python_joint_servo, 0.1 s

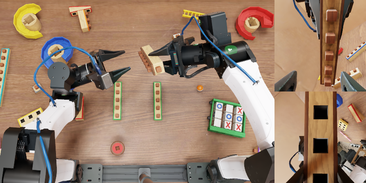R joints 15 90 80 -45 -58 82, 321 -20 297, 8 89 -44, -69 -27 -67, 31. L joints -5 87 33 64 67 33, 326 68 278, 31 -95 7, -69 -28 -67, 51. Camera 26 42 910, 31 -2 -95, -1 -100 2
right.servo_j([0.263, 1.571, 1.398, -0.792, -1.007, 1.424])
right.gripper.move(0.031)
left.servo_j([-0.083, 1.527, 0.580, 1.120, 1.164, 0.579])
left.gripper.move(0.051)

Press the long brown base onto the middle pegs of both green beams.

right.servo_j([0.267, 1.577, 1.403, -0.778, -1.028, 1.432])
right.gripper.move(0.000)
left.servo_j([-0.121, 1.522, 0.577, 1.093, 1.153, 0.604])
